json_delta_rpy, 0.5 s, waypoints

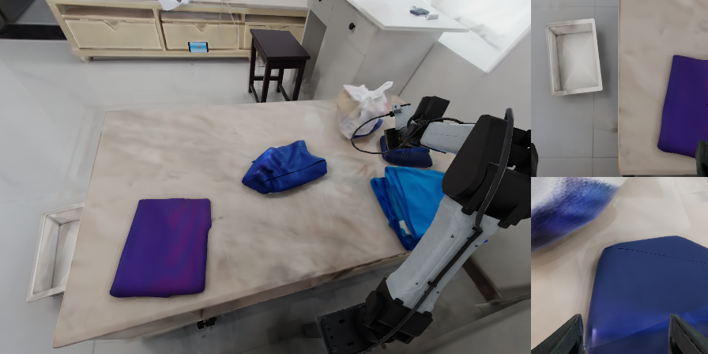R 462 -642 534, 57 -50 -65, -27 -86 43, 53. L 275 336 756, 47 0 -88, 2 -100 1, 98. Camera 55 -1 1011, 54 -24 -80, -25 -96 12

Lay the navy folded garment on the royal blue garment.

{"right": {"position": {"x": 10.6, "y": -23.1, "z": -15.1}, "rotation": {"roll": -3.1, "pitch": 2.3, "yaw": -1.4}, "grip": 0.55}, "left": {"position": {"x": 0.0, "y": 0.1, "z": 0.1}, "rotation": {"roll": 0.0, "pitch": -0.1, "yaw": 0.0}}}
